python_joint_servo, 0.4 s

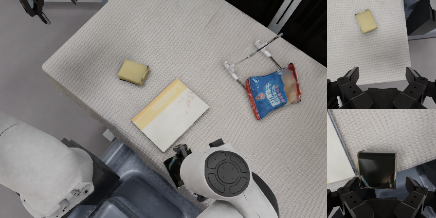R joints -91 26 117 -174 -52 160 57, 206 -22 88, 2 15 -99, -42 -90 -14, 85. L joints 14 -14 29 -141 -4 117 95, 312 503 227, -2 -26 -96, -100 9 0, 85. Camera 107 -23 828, 26 21 -94, 63 -78 0
right.servo_j([-1.582, 0.449, 2.039, -3.042, -0.910, 2.790, 0.996])
right.gripper.move(0.085)
left.servo_j([0.245, -0.251, 0.513, -2.464, -0.066, 2.048, 1.650])
left.gripper.move(0.085)

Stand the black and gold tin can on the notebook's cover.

right.servo_j([-1.489, 0.187, 1.954, -3.043, -0.938, 3.060, 0.983])
